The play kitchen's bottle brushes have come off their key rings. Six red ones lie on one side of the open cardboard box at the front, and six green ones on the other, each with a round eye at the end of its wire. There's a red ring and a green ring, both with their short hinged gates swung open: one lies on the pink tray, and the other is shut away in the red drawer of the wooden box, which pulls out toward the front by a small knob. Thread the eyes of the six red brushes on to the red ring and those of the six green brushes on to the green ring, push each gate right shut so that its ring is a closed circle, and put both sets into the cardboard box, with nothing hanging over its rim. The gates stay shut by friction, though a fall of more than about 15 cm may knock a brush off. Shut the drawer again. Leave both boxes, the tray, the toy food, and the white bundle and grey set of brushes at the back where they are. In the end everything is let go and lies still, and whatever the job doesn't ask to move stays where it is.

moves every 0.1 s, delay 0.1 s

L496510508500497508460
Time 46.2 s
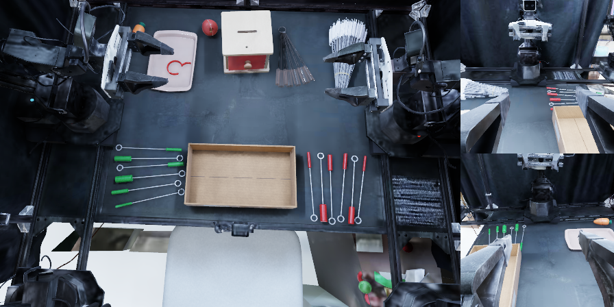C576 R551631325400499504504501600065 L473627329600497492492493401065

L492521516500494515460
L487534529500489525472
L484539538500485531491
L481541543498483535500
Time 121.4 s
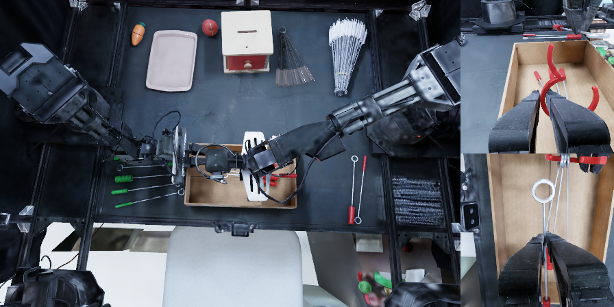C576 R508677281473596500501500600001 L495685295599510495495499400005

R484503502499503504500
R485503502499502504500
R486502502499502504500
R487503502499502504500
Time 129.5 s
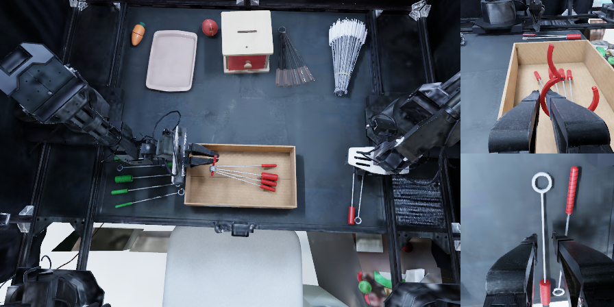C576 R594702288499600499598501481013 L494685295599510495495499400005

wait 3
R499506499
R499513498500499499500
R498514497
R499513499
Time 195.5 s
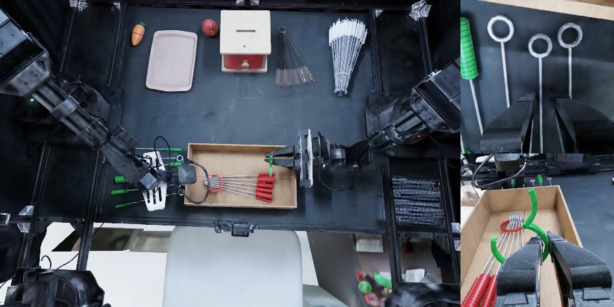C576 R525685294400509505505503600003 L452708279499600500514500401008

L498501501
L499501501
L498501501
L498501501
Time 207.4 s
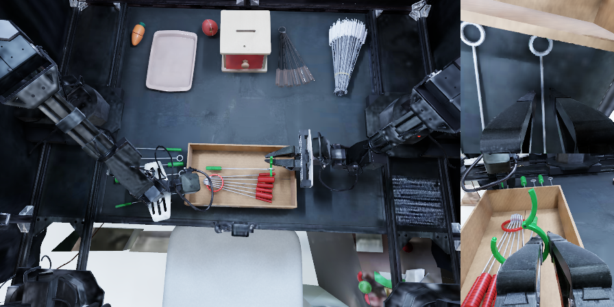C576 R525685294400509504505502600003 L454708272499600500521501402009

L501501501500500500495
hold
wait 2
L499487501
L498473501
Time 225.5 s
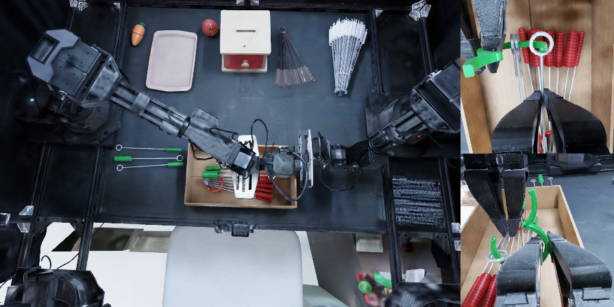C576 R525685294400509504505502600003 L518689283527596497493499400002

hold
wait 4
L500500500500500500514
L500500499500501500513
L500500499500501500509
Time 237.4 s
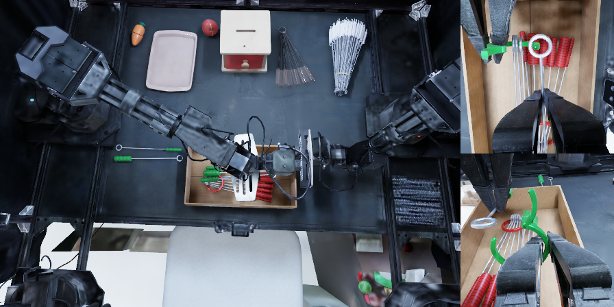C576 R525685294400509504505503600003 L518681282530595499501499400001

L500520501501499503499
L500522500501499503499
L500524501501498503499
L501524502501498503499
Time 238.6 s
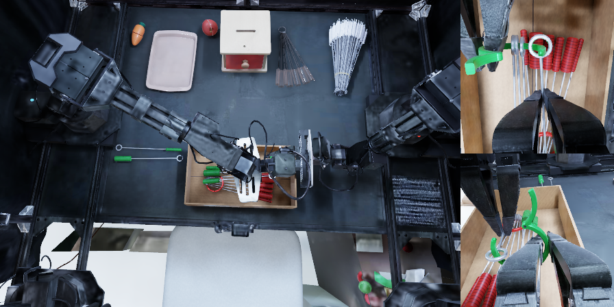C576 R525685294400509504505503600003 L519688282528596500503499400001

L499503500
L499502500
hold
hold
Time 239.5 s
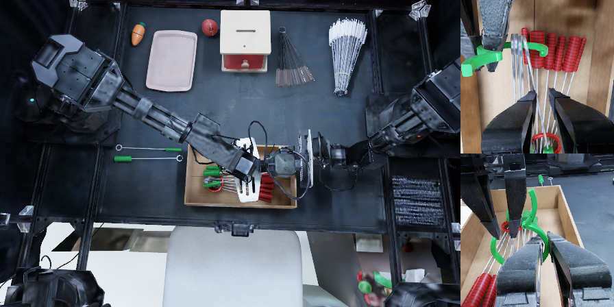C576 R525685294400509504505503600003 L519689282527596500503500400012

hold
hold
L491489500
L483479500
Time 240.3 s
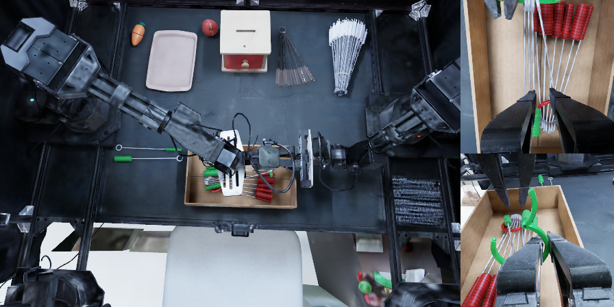C576 R525685294400509504505503600003 L505684286523597501504500400013

L422505515499501509500
L422506516499501510500
L421510516499501510500
L421515516499501510500
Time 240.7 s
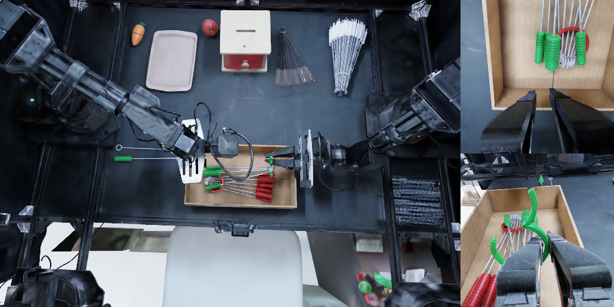C576 R525685294400509504505503600003 L479685293512599500504499400013

L429529514500502510500
L438542513500502510500
L459542508501502508500
L476536504501502505500
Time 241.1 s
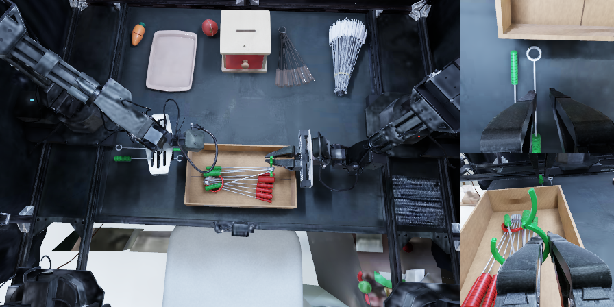C576 R525685294400509504505503600003 L458694299502600499504499400013

L487523502501502503500
L490514502501502503500
L492508501501501503500
L492507501501501503500
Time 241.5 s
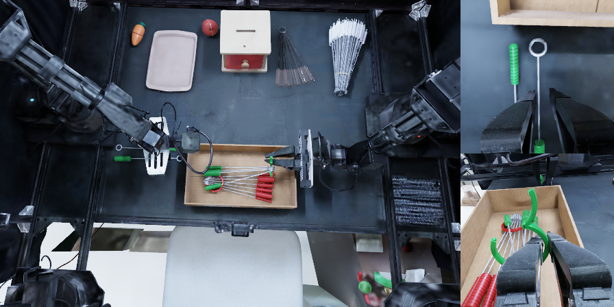C576 R525685294400509504505503600003 L455700300501600499503499400013

L492507501501501503500
L493507502501502503500
L495505501
L497503500
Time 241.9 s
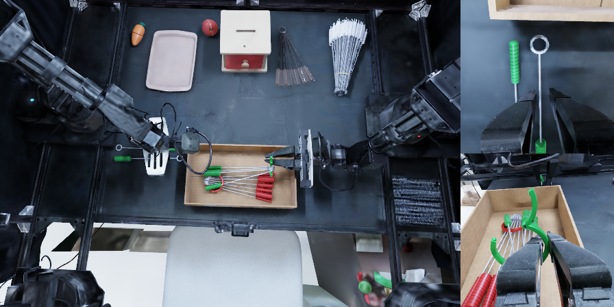C576 R525685294400509504505503600003 L454701300499600500503500400013

L498502500
hold
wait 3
L497504500
L494508500500502500500
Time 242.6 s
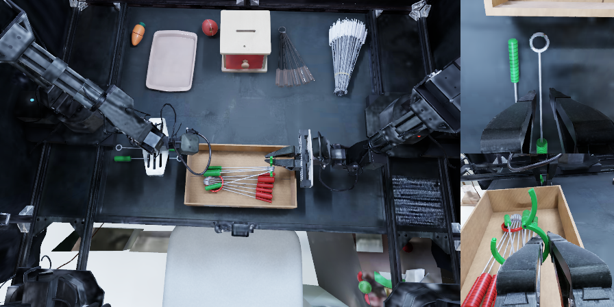C576 R525685294400509504505503600003 L453702300499600500502500400013

L495509499
L497509499
L499510500
L500511500
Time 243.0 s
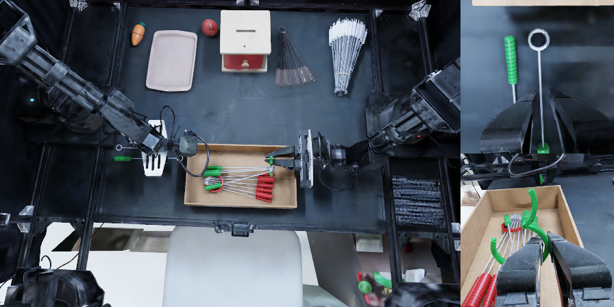C576 R525685294400509504505503600003 L452705300499600500500500400013

L500510500
L500509500
L500505500
L499503501
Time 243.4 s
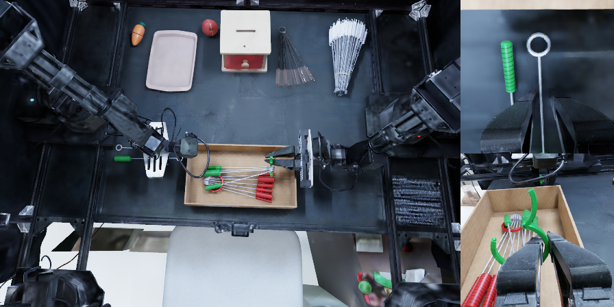C576 R525685294400509504505503600003 L452708300498600500500500400013

L500502501
L500502501
L500502501
L500502501
L500502501
L500502501
L500502501
L500502501
L500501501
L500500501
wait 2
L500500501500499500487
L500500501500499500487
hold
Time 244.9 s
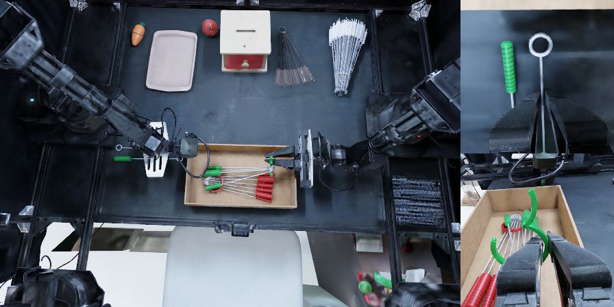C576 R525685294400509504505503600003 L452708300499600500500500400001

hold
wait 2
L498486500500500499499
L497471500
L496451500500500497499
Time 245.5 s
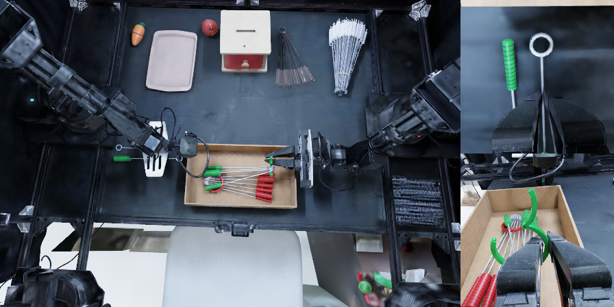C576 R525685294400509504505503600003 L451706300498600500500500400001

L498438498500499496499
L517437492499498494499
L534440488499498492499
L557456484500496490499
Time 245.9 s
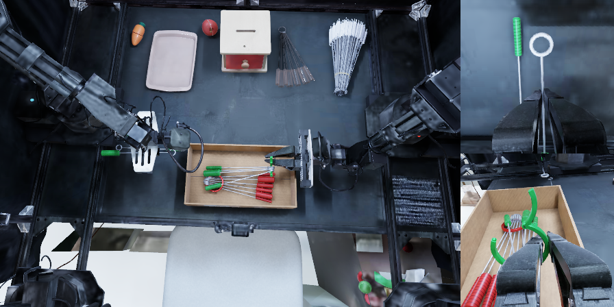C576 R525685294400509504505503600003 L451688299500600501501501400001

L572468482500495489499
L580477481500495488499
L583479482500495488499
L583479481500496488499
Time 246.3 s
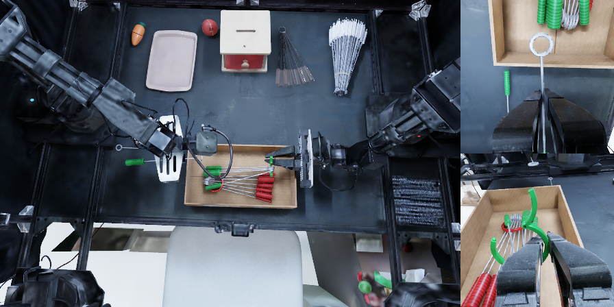C576 R525685294400509504505503600003 L473679292511599501505500400001

L584478481501497488499
L581478483501497488499
L577478484500497489499
L559484490500497491499
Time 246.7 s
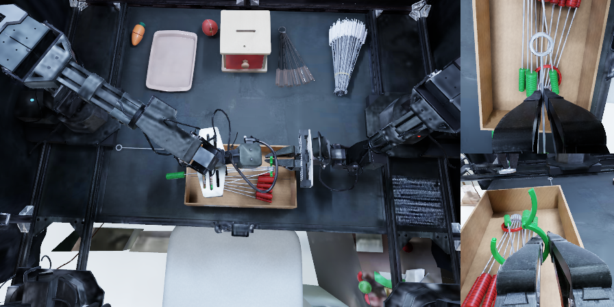C576 R525685294400509504505503600003 L503675282523597502508501400001

L543490494500498492499
L529496499500498494499
L521499500499499495499
L517501502499498496499
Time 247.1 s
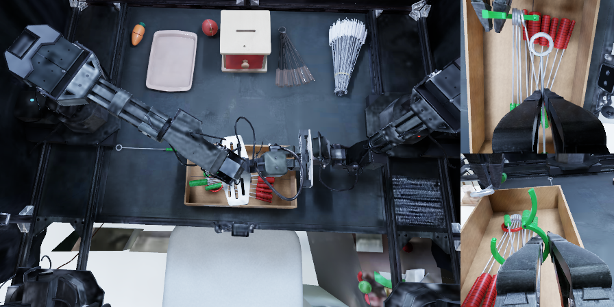C576 R525685294400509504505503600003 L512677280526597503508501400001

L516501502499499496499
L515501502499499496499
L514501502499499496499
L512496502499499496499
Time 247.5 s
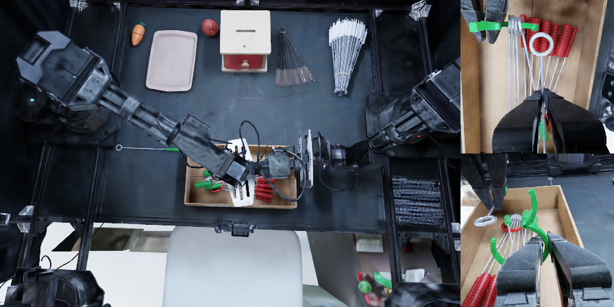C576 R525685294400509504505503600003 L514682280526596503508501400001

L509491502499499496499
L508488502499499496499
L507488503499499497499
L507488503499498497499
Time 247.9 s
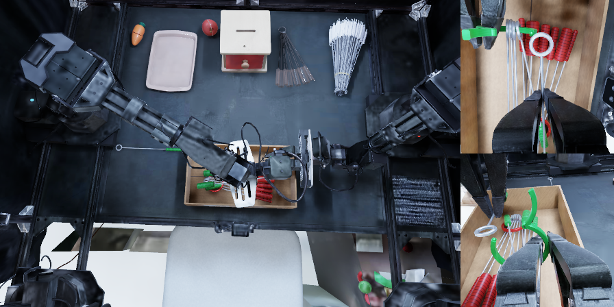C576 R525685294400509504505503600003 L515684280527596503508501400001

L507488503499498497499
L506488501499499497499
L504490501
L503491500
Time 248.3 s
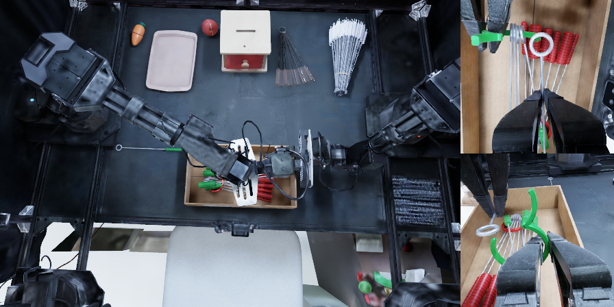C576 R525685294400509504505503600003 L516683281528596503509501400001

L502493500
L501493500
L500496500
hold
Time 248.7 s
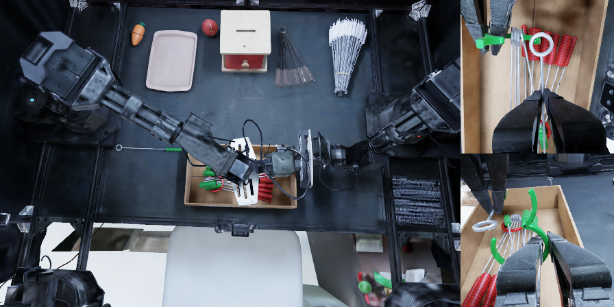C576 R525685294400509504505503600003 L517681281529596503510500400001

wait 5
L500504502500499501499
L501506503500497501499
L501510503
L501513503
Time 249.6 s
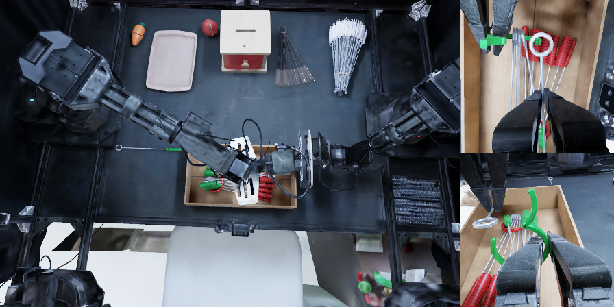C576 R525685294400509504505503600003 L517681281529596503511499401001

L501516502501499502499
L499519502501500504499
L499522502501500504499
L499523501501500504499
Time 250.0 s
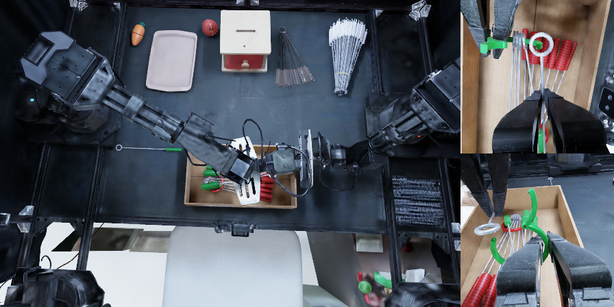C576 R525685294400509504505503600003 L518682281530595502513499401001

L501523501501500503499
L500526502501499504499
L500520502501499503499
L499515502
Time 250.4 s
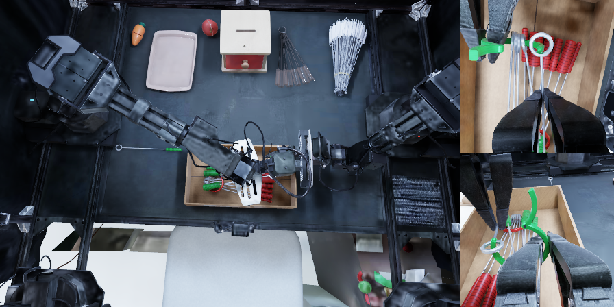C576 R525685294400509504505503600003 L519687281528596503513499401001

L498512501
L498512501
L498512501
L499509501
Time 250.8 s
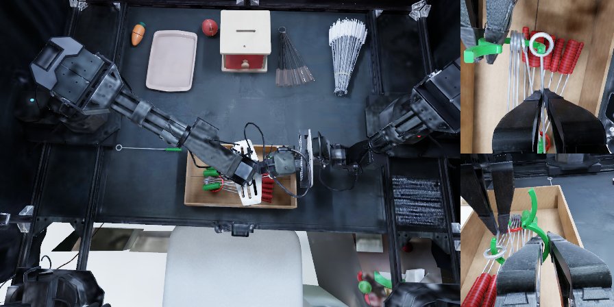C576 R525685294400509504505503600003 L518688281527596503513500401001

L499505501
L500503501
hold
hold
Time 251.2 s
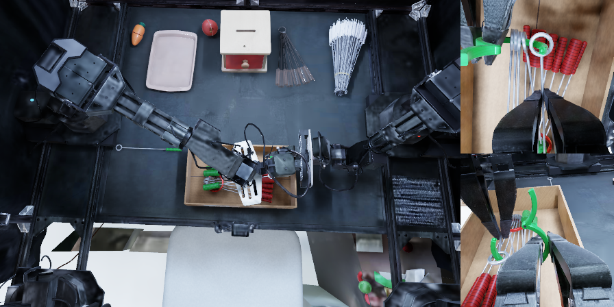C576 R525685294400509504505503600003 L518690281527596504514500401001

hold
hold
L500500500500501500514
L500500500500501500513
L499500500500500500509
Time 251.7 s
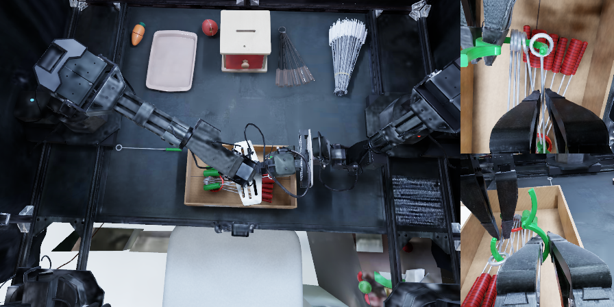C576 R525685294400509504505503600003 L518690281527596504514500401008

hold
hold
hold
L490490500501502501500
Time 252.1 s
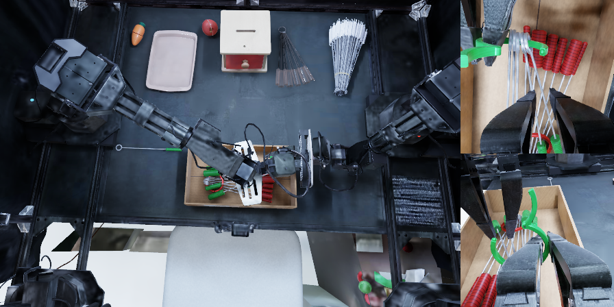C576 R525685294400509504505503600003 L519690281527596504514500401013

L481479501501504501500
L463474505505522502500
L448476507508540504500
L439487509511553506500
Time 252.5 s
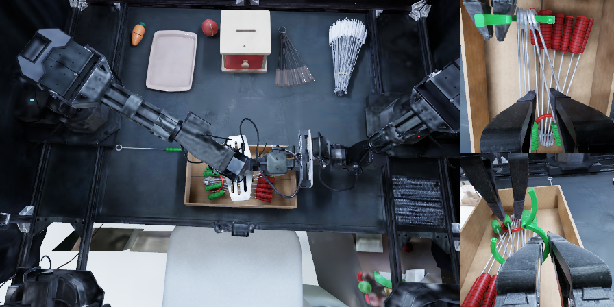C576 R525685294400509504505503600003 L508685285523597504489507401013

L438495511511558507500
L437500512511560507500
L437502513510560507500
L437504513509561506500
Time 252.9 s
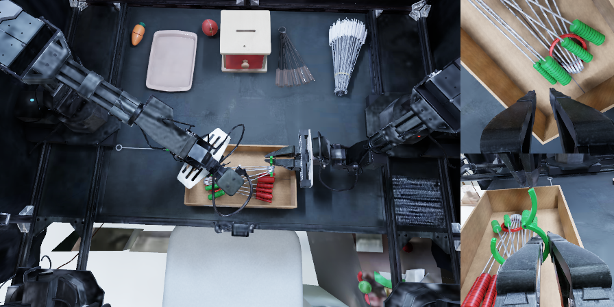C576 R525685294400509504505503600003 L489685290518598503429516431013

L437505512508562507500
L437507513507561507500
L437509513507561507500
L438513513506562507500
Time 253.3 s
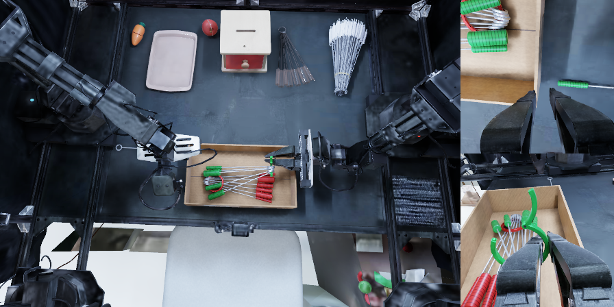C576 R525685294400509504505503600003 L468686297513599502401513506013

L438517513505562507500
L439519513504562507500
L440520514504561507500
L441521514503561508500
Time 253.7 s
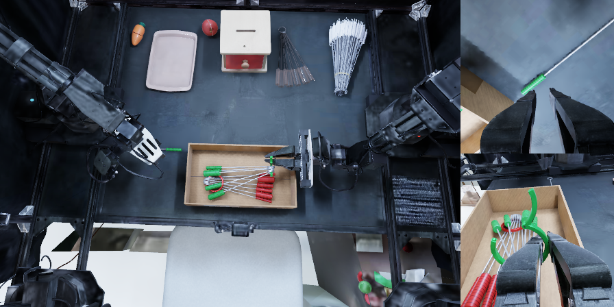C576 R525685294400509504505503600003 L445691304508600500445504583013

L442522513503562508500
L457525510502543506500
L471528506501525505500
L484521504501511504500
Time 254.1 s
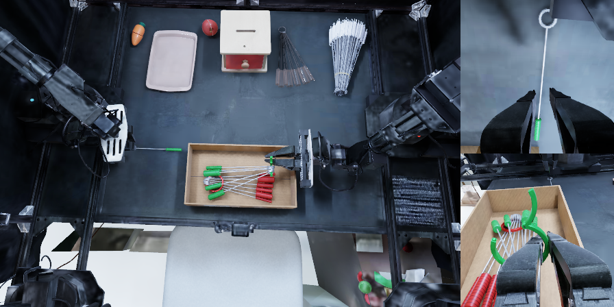C576 R525685294400509504505503600003 L432697307504600498498502600013

L490513503502504504500
L492507502502501504500
L492506502502501503500
L493506502502501503500
